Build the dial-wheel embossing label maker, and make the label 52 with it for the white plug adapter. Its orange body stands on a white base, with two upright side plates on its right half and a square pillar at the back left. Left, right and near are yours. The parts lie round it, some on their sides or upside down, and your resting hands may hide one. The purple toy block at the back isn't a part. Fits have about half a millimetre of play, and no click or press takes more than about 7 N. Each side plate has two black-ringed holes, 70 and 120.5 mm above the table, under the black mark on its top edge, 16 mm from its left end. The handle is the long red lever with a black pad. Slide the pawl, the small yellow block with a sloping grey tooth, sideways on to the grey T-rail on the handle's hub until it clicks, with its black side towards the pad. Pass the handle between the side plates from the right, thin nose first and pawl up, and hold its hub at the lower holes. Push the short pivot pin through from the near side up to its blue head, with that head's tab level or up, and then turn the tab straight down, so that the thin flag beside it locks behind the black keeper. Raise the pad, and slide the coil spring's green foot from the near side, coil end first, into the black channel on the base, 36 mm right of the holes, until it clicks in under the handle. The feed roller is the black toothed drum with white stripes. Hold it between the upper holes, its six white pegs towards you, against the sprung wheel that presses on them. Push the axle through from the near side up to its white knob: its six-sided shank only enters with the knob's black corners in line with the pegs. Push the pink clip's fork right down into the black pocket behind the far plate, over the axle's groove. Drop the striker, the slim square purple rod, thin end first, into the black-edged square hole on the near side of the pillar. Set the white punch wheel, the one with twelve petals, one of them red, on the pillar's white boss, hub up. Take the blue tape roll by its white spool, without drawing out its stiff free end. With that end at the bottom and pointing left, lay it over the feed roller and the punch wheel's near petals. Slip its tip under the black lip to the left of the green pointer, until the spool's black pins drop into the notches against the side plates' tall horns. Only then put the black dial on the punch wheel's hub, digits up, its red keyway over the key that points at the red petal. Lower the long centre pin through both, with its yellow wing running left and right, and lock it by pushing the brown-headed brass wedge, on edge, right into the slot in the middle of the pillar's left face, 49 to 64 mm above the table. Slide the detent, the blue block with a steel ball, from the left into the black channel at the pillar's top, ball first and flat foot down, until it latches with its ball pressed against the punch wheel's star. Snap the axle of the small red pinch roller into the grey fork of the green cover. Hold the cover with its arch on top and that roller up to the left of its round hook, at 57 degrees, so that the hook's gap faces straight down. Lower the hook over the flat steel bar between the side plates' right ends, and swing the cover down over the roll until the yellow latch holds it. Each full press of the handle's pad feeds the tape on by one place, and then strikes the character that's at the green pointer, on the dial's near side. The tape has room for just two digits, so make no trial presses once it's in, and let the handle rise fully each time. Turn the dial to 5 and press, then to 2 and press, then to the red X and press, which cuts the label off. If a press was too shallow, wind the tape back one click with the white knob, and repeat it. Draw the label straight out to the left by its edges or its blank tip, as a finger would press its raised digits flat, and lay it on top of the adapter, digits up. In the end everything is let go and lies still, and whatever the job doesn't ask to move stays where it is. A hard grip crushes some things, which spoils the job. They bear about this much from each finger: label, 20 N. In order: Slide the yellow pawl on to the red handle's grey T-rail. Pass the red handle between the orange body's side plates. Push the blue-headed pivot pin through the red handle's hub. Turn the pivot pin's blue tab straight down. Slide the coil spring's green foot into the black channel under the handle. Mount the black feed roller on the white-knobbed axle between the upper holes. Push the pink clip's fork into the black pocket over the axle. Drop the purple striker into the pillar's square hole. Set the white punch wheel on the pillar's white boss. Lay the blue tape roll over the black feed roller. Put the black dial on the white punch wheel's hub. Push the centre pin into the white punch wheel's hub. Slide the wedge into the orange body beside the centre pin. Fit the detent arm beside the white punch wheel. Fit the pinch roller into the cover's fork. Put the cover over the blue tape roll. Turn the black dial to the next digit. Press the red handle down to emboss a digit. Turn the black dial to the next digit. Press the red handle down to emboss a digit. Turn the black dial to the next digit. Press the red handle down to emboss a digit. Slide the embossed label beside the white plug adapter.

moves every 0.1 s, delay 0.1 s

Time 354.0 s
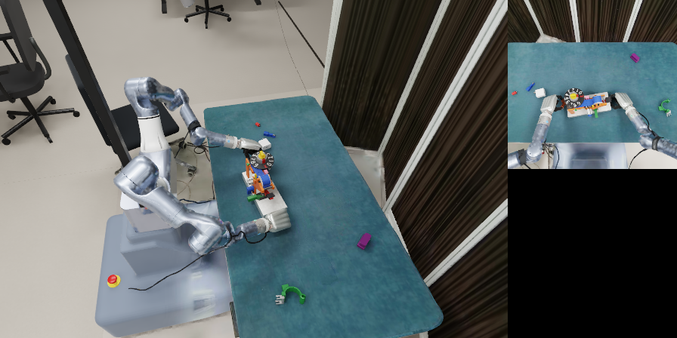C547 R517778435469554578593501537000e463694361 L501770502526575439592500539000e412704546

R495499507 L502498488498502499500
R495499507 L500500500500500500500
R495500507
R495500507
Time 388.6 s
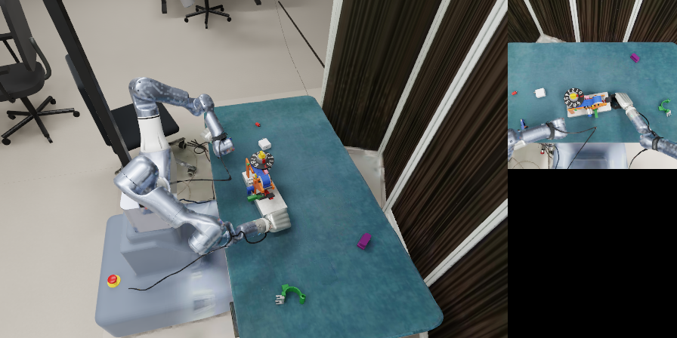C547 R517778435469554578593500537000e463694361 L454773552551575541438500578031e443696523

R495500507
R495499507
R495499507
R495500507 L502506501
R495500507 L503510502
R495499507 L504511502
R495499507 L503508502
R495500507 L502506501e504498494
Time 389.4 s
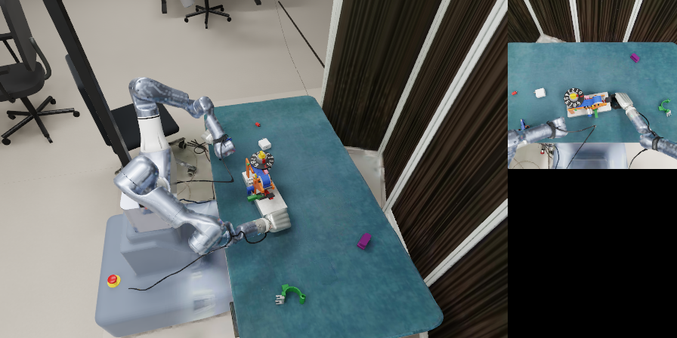C547 R517778435469554578593500537000e463694361 L455777553551576541437500578031e443698521

R495500507 L502506501e505497493
R495499507 L502507501
R495499507 L502507501
R495500507 L501505500
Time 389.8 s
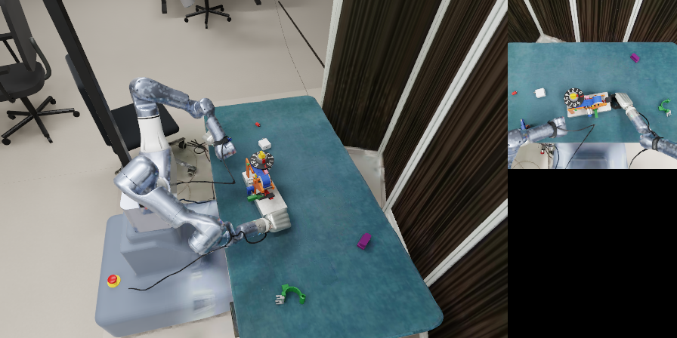C547 R517778435469554578593500537000e463694361 L456779553551576541438500578031e444698518

R495500507 L501502500500500500490
R495499507 L501501500500500500490
R495499507
R495500507
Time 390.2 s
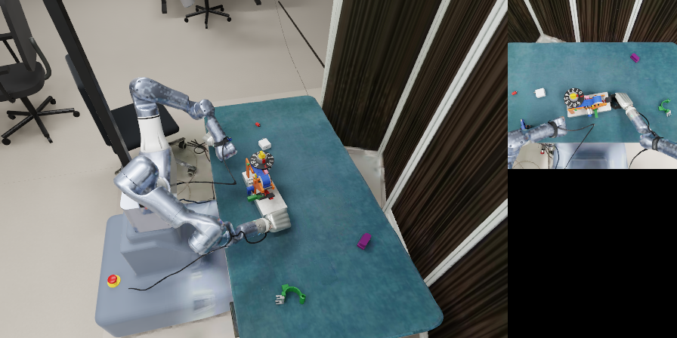C547 R517778435469554578593500537000e463694361 L456780553551576541437500578027e444698517

R495500507
R495499507
R495499507
R495500507
R495500507
R495499507
R495499507
R495500507 L500500500500500500476
R495500507 L500500500500500500476
R495499507 L500500500500500500488
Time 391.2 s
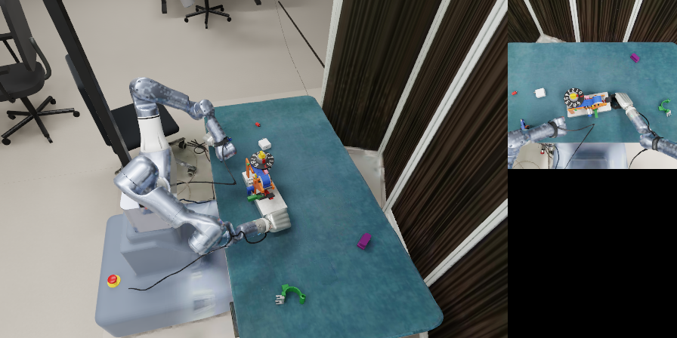C547 R517778435469554578593500537000e463694361 L456780553551576541437500578017e444698518

R495499507 L500500500500500500488
R495500507 L500500500500500500488
R495500507
R495499507
R495499507
R495500507
R495500507
R495499507
R495499507
R495500507
R495500507 L501485500500502500490
R495499507 L502471499
R495499507 L506473497501509500490
R495500507 L511483491500516500490
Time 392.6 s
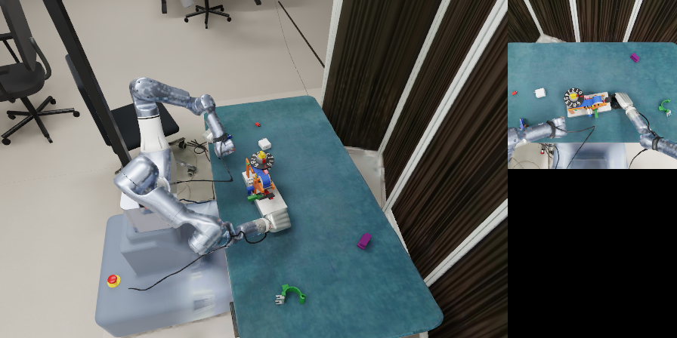C547 R517778435469554578593500537000e463694361 L458772552554575537443501582017e446693521

R495500507 L513489488500519501490
R495499507 L514488490501519500490e509486497
R495500507 L514489489501520500490e510485495
R495500507 L514490489501520501490
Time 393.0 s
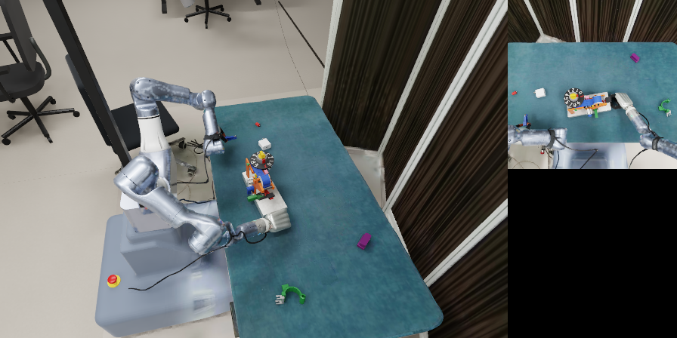C547 R517778435469554578593500537000e463694361 L463768547562576520468500595017e448689522

R495499507 L514491488500519500490
R495499507 L515490489500519499490
R495500507 L515489489501519500490
R495500507 L515489489501520500490e509485493
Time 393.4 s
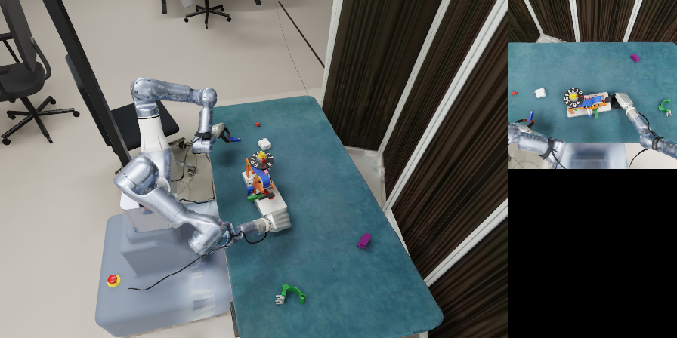C547 R517778435469554578593500537000e463694361 L469765541565576502496501600017e450684521

R495499507 L515489489500520499490e509483492
R495499507 L515490488500519500490
R495500507 L515490488501519500490
R495500507 L515490488500520500490
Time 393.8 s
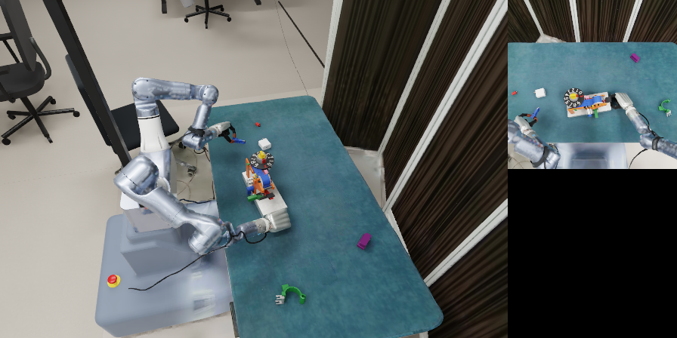C547 R517778435469554578593500537000e463694361 L475761536563576484524500597017e453679519

R495499507 L514490488500520500490
R495499507 L515490488500519500490
R495500507 L515491488500519500490
R495500507 L515490488500520499490
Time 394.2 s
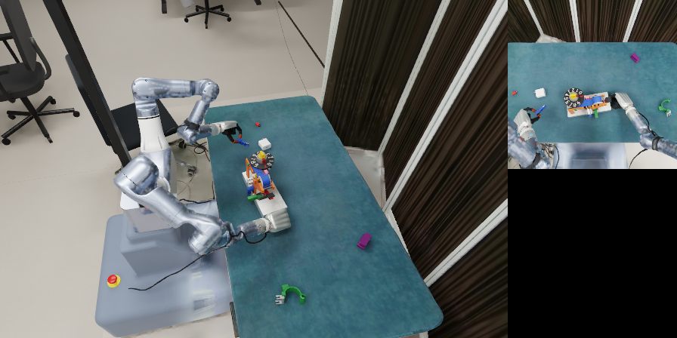C547 R517778435469554578593500537000e463694361 L480758531557576469548501588017e454674519

R495499507 L514490488500520500490
R495499507 L514490487500519500490
R495500507 L515490487500519500490
R495500507 L514490487500520500490
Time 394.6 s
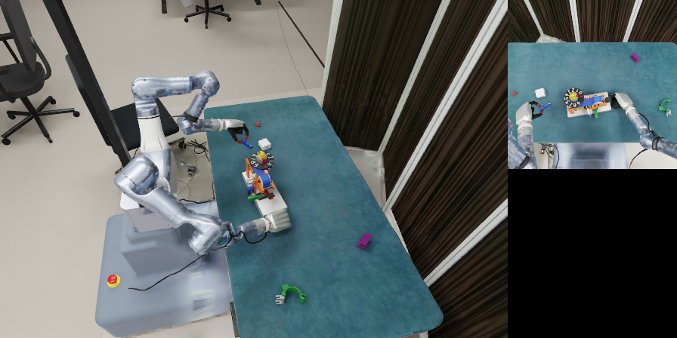C547 R517778435469554578593500537000e463694361 L487753525544576452573501569017e455667520

R495499507 L514490488500520500490
R495500507 L514491488500519500490
R495500507 L513492488500517500490
R495499507 L511494489500514500490
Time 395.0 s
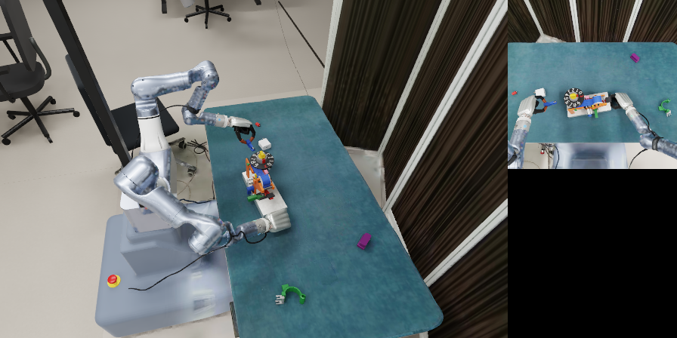C547 R517778435469554578593500537000e463694361 L493750519530576442589501546017e455660521

R495499507 L508496491500510500490
R495500507 L506499493500505500490
R495500507 L504501494
R495499507 L503502494
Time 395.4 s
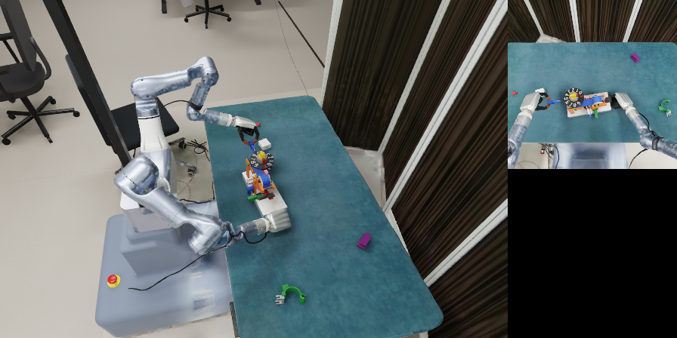C547 R517778435469554578593500537000e463694361 L495749516524576440593501538017e455657520

R495499507 L502503494
R495500507 L503503494e500503501
R495500507 L503503494e500502501
R495499507 L502501497
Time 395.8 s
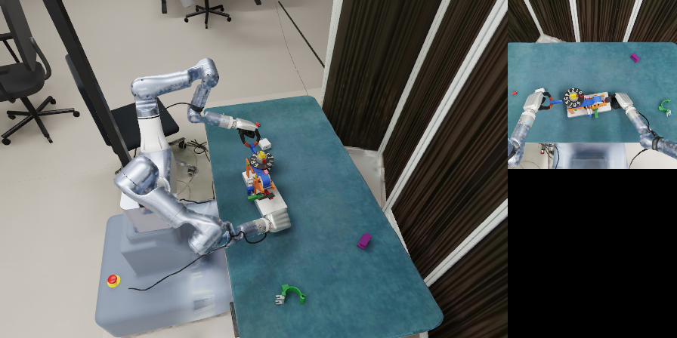C547 R517778435469554578593500537000e463694361 L496750513524576440593501537017e455658519

R495499507
R495500507
R495500507
R495499507
R495500507
R495500507
R495499507
R495500507
R495500507 L500500499500499499490
R495499507 L500500497499497499490
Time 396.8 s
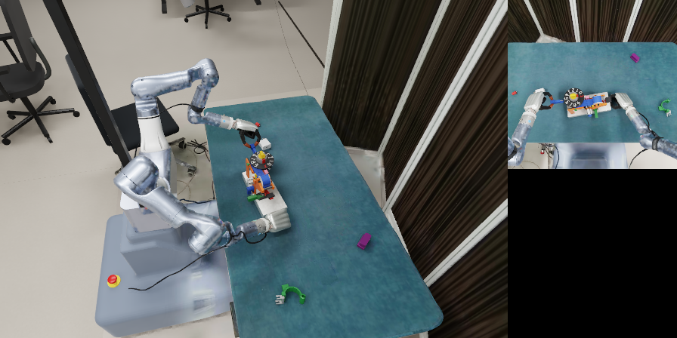C547 R517778435469554578593500537000e463694361 L497751513524576440592500538017e455658519

R495499507 L501500494
R495500507 L502500494
R495500507 L502500495
R495499507 L500502498
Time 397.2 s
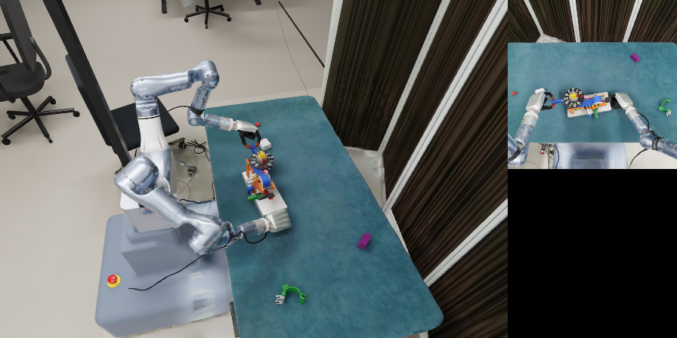C547 R517778435469554578593500537000e463694361 L497751511526575440592500540017e456659518

R495500507 L500503499
R495500507 L501502498
R495499507 L501501498
R495499507 L501500497
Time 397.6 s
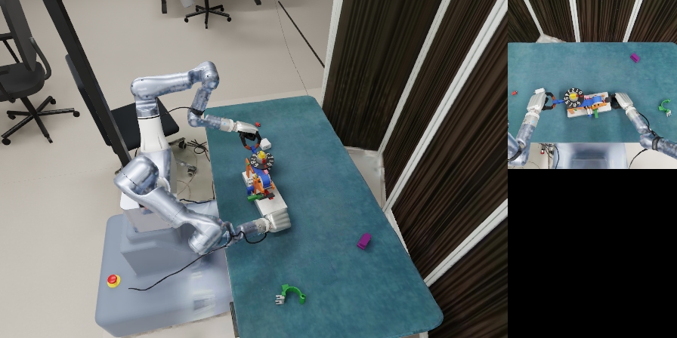C547 R517778435469554578593500537000e463694361 L497751510526575440592500540017e456660517

R495500507 L502500497
R495500507 L501500497
R495500507 L501500497
R495499507 L502500495
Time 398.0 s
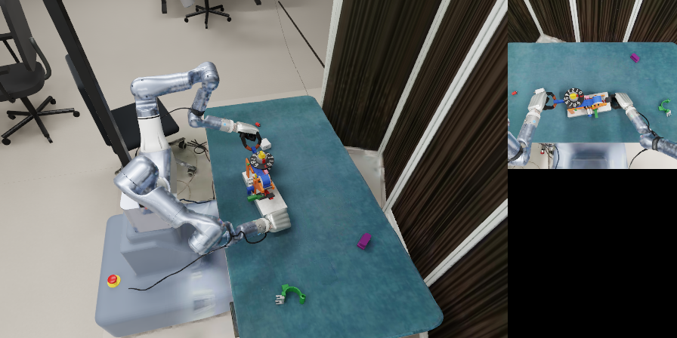C547 R517778435469554578593500537000e463694361 L498751509526576440592500540017e456660516

R495499507 L502500493
R495500507 L500500500
R495500507
R495499507
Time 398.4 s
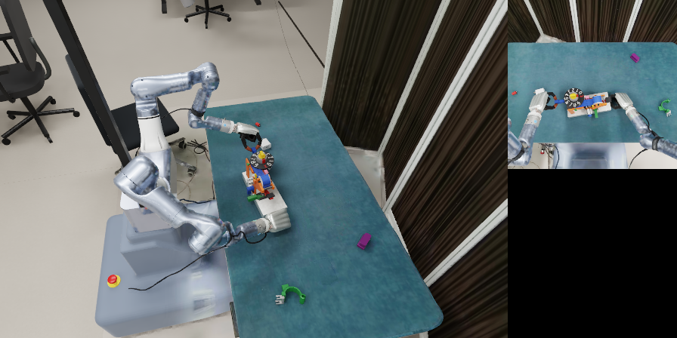C547 R517778435469554578593500537000e463694361 L498751508526576440592500540017e456660516

R495500507
R495500507
R495499507 L501500499
R495499507 L501499499
R495500507 L501499498
R495500507 L501500497
R495499507 L502500497
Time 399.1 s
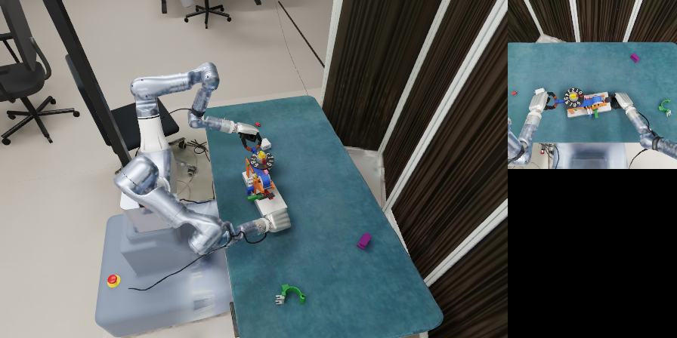C547 R517778435469554578593500537000e463694361 L498751508526576440591500540017e456660516

R495499507 L502500497
R495500507 L501499498
R495500507 L501499498
R495499507 L501500498
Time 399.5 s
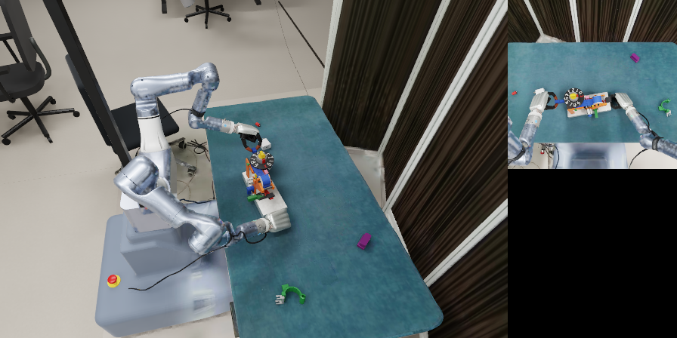C547 R517778435469554578593500537000e463694361 L498751507526576440591500540017e457660515

R495500507
R495500507
R495499507
R495499507
R495500507
R495500507 L501499499
R495499507 L501499498
R495500507 L501500497
R495500507 L501500496
R495499507 L502500496
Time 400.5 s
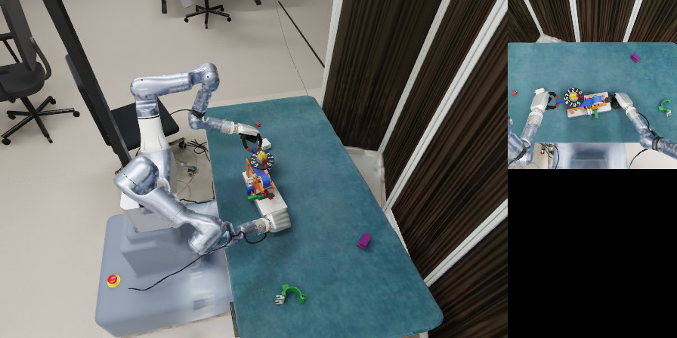C547 R517778435469554578593500537000e463694361 L499751506526576440591500540017e457659515

R495499507 L502500497
R495500507 L501499497
R495500507 L501499497
R495500507 L502500496
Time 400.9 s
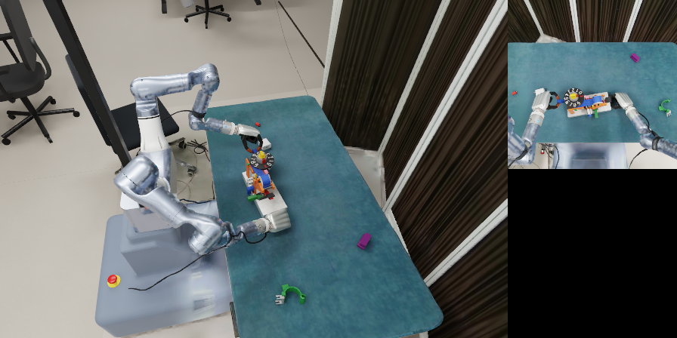C547 R517778435469554578593500537000e463694361 L499751505526576440591500540017e457659514

R495500507 L502500496
R495499507 L501499497
R495499507 L501499496
R495500507 L502500496
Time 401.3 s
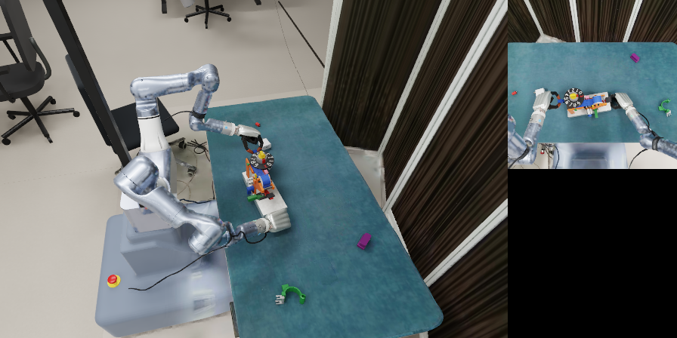C547 R517778435469554578593500537000e463694361 L500751504526576440591500540017e457659513

R495500507 L502500496
R495499507 L502499496
R495499507 L501499496
R495500507 L501499496
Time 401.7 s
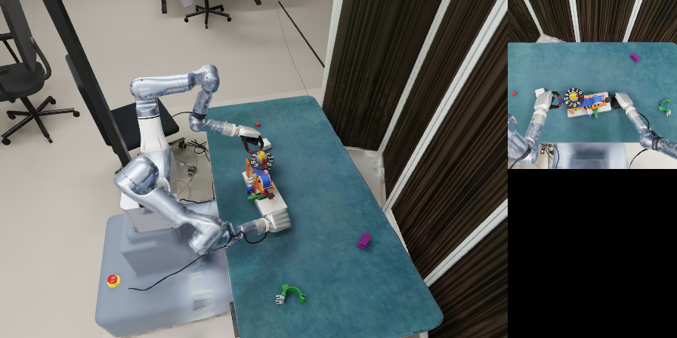C547 R517778435469554578593500537000e463694361 L500751503526576440591500541017e457659512

R495500507 L502499495
R495500507 L502499495
R495500507 L501499495
R495499507 L500500500500500500490
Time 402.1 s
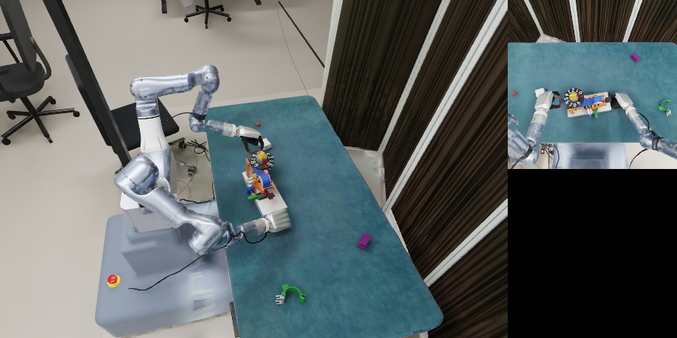C547 R517778435469554578593500537000e463694361 L500751502526576441591500541017e457659511

R495499507
R495500507
R495500507
R495500507 L500500499500500500520
R495500507 L500500499500500500520
R495499507 L500500499500500500513
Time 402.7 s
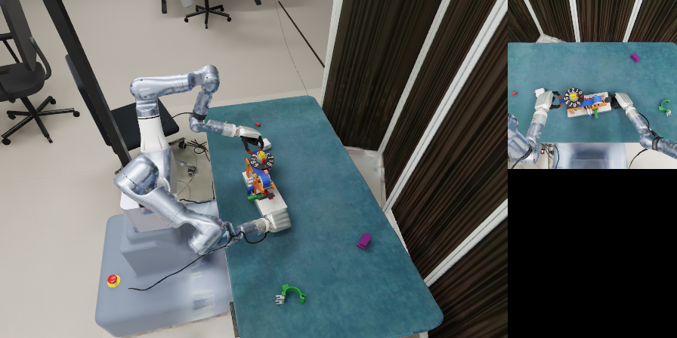C547 R517778435469554578593500537000e463694361 L501751502527576441591500541024e457659511

R495499507 L500500501500500500505
R495500507
R495500507
R495500507
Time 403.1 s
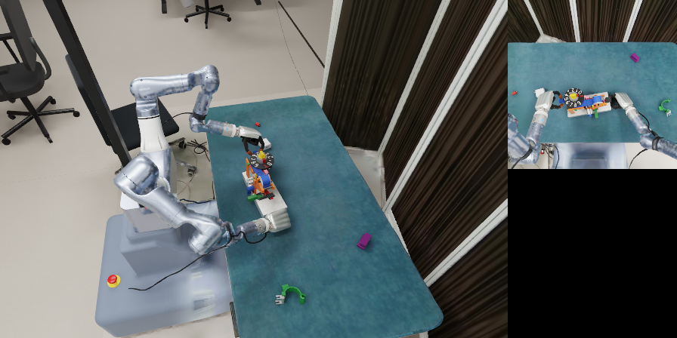C547 R517778435469554578593500537000e463694361 L501751502526576440591500541026e457659511

R495499507
R495499507
R495500507
R495500507
R495500507
R495500507
R495499507
R495499507
R495500507 L498500503
R495500507 L497500505
R495499507 L498500505
R495499507 L498500505
R495500507 L497500506
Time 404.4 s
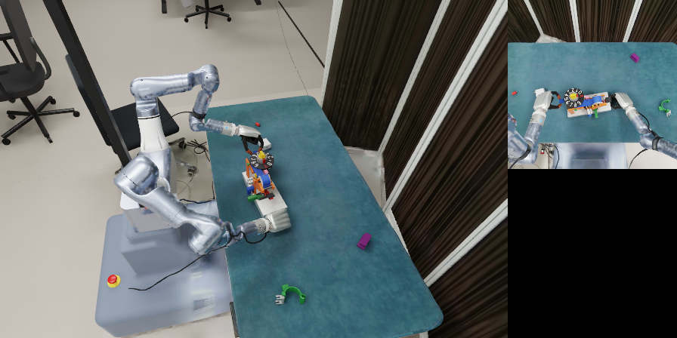C547 R517778435469554578593500537000e463694361 L500751504527576440591500541026e457659513

R495500507 L497500505
R495499507 L498500505
R495499507 L498500505
R495500507 L498499505
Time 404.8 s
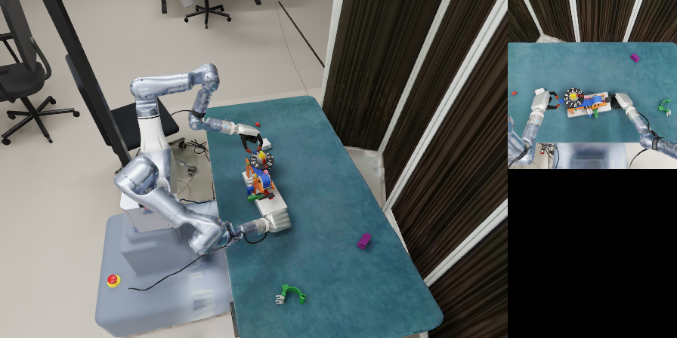C547 R517778435469554578593500537000e463694361 L499751507527576441591500541026e457660514

R495500507 L498502502500500500471
R495500507 L499505500500500500471
R495500507 L500504496500501500495
R495499507 L501501493
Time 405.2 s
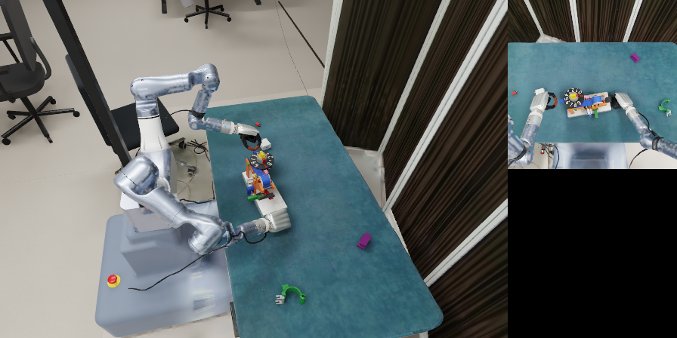C547 R517778435469554578593500537000e463694361 L498752508527576441591500541000e457660515

R495499507 L502500494
R495500507 L502500495
R495500507 L501501496
R495500507 L500501495
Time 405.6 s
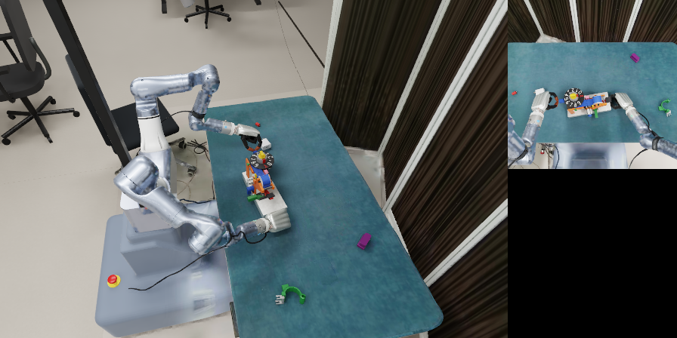C547 R517778435469554578593500537000e463694361 L499752506527576441591500541000e457661514

R495500507 L500501495
R495499507 L501501495
R495499507 L501500495
R495500507 L501500494
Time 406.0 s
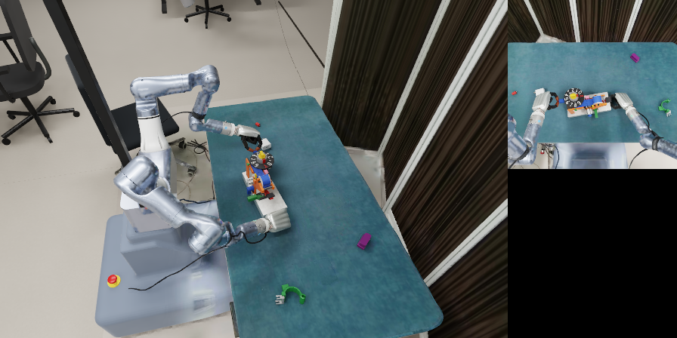C547 R517778435469554578593500537000e463694361 L499753506527576441591500541000e457661513

R495500507 L502500493
R495500507 L502500492
R495500507 L502500491
R495499507 L502499490
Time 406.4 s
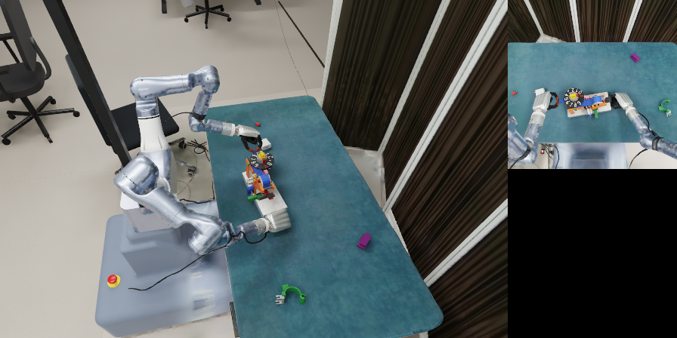C547 R517778435469554578593500537000e463694361 L500753506527577442591500542000e457661513

R495499507 L500500500500500500500
R495500507
R495500507
R495500507 L500500498
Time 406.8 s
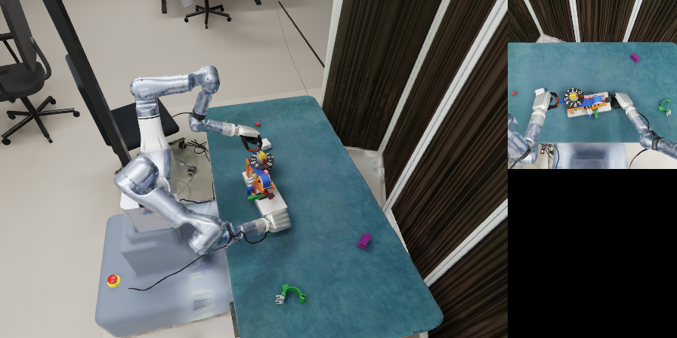C547 R517778435469554578593500537000e463694361 L500753506527577442591500542000e457660512

R495499507 L500500498
R495499507 L501499497
R495500507 L501499496
R495500507 L501499495
R495500507 L502499494
R495499507 L502498493
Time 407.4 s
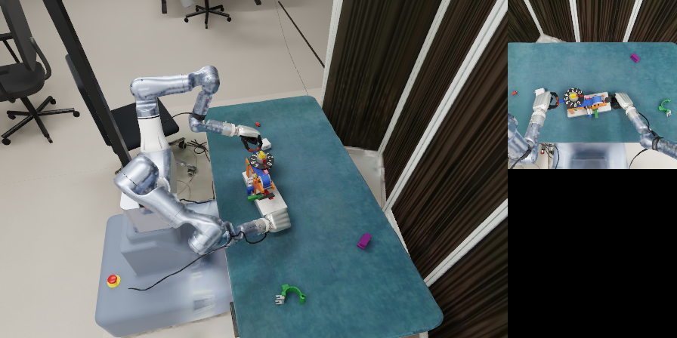C547 R517778435469554578593500537000e463694361 L500753505527577443590500543000e457660512

R495499507 L502498492
R495500507 L502498491
R495500507 L502498491
R495500507 L502498491
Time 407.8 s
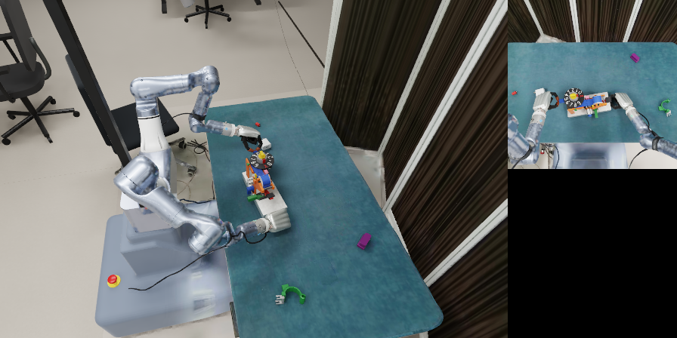C547 R517778435469554578593500537000e463694361 L500753505527578443590500544000e457660511

R495499507 L502498491
R495499507 L502498491
R495500507 L502498491
R495500507 L502498491
R495500507 L502498491
R495499507 L502498491
R495499507 L502498491
R495500507 L502498490
R495500507 L502498489
R495500507 L502498489
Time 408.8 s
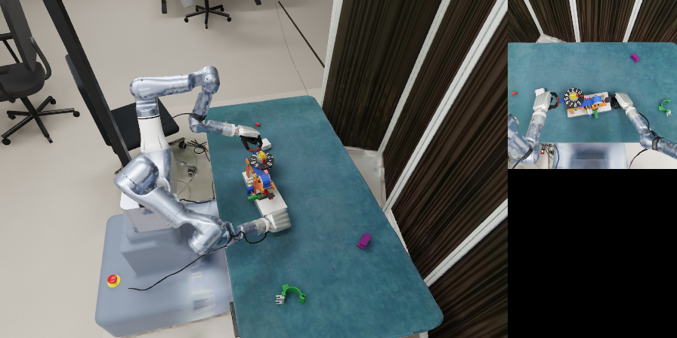C547 R517778435469554578593500537000e463694361 L500753505527578444590500544000e457660511

R495500507 L501498488
R495499507 L501498488
R495499507 L502498488
R495500507 L502498488
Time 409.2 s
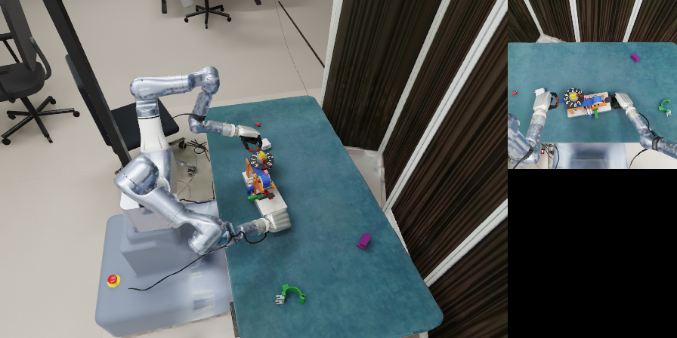C547 R517778435469554578593500537000e463694361 L500753505528578444590500544000e457660511

R495500507 L502498488
R495499507 L502498488498502499500
R495500507 L502498488498502499500
R495500507 L502498489498503499500
R495499507 L502498489498503499500
R495500507 L502498488498502499500
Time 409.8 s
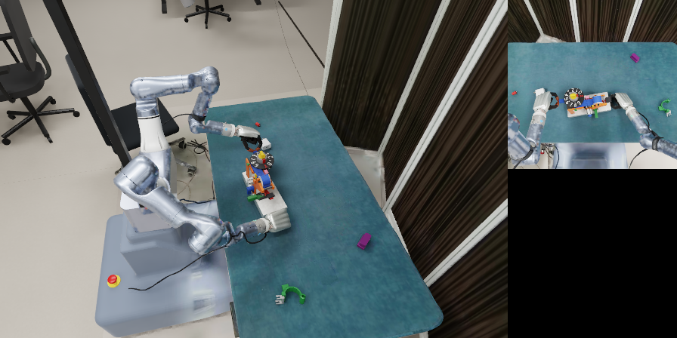C547 R517778435469554578593500537000e463694361 L499753505528578444590500544000e457660511

R495500507 L502498488498502499500
R495499507 L502498489498503499500
R495500507 L502498489498503500500
R495500507 L502498489498502500500
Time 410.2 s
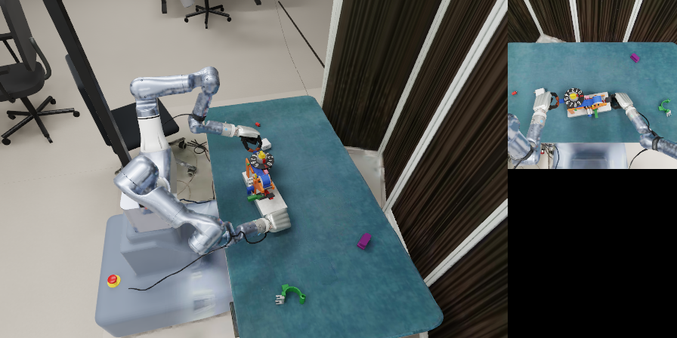C547 R517778435469554578593500537000e463694361 L499753505528578444590500544000e457660511

R495499507 L502498488498502499500
R495500507 L502498489498502499500
R495500507 L502498489498503499500
R495499507 L502498489498503499500
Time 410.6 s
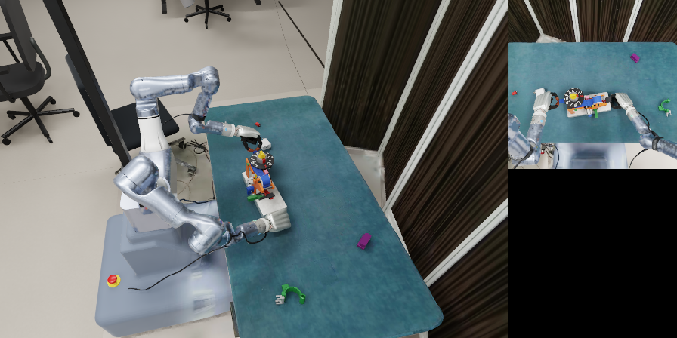C547 R517778435469554578593500537000e463693361 L499753505528578445590500544000e457660511

R501497495 L499496500498502499500
R507495483 L495493512498502499500
R510487473497500499514 L494487523499501500514
R511481467494501498506 L494483532501499501506
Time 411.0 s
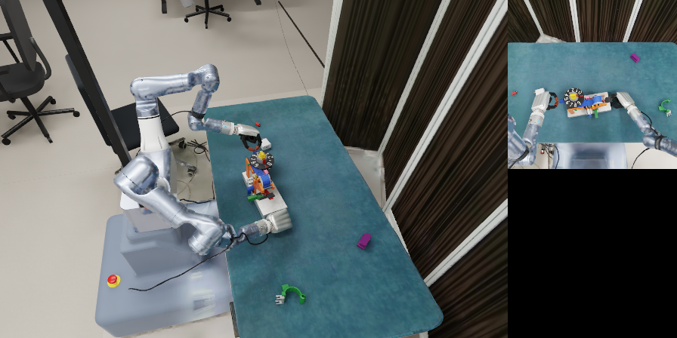C547 R518776432467553578592501538001e464691359 L498751507527577442591500542001e457659514

R506485474492501498500 L498493534502498501500
R504494478488502497500 L501507534503497502500
R500498484489502499505 L501512533503496502506
R501497485490502498507 L502511533502496502509e494504519
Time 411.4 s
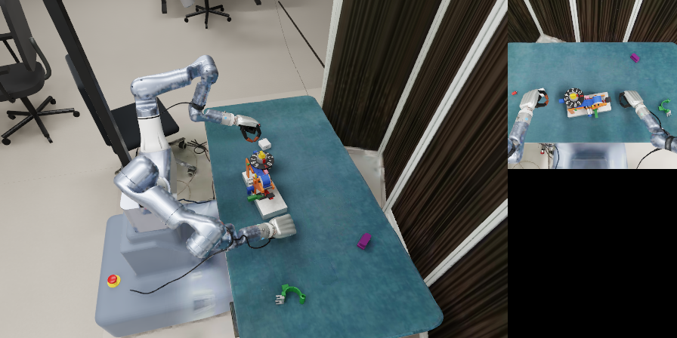C547 R521772420471567569593503536004e465682354 L498750522528579445589500546004e454655521

R502499483488502498506 L501512534502496502506e493503519
R501499483489502498500 L501512533502496502500
R501498484489502498506 L501513533503496502508
R501499482487502497506 L502512534503496502508
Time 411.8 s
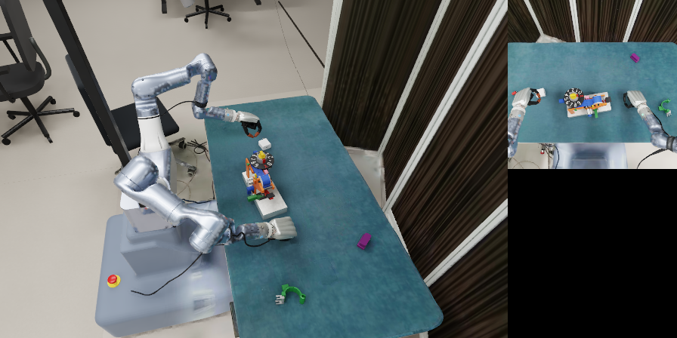C547 R522772413475577558594505533005e468677354 L499754534529581449587500550006e453657527

R501499483488501497500 L501512533502497503505
R501499483489501498507 L501513533502497503508
R502499482488502498506 L501512534503496502508
R502499483488502497500 L500513532503496502505
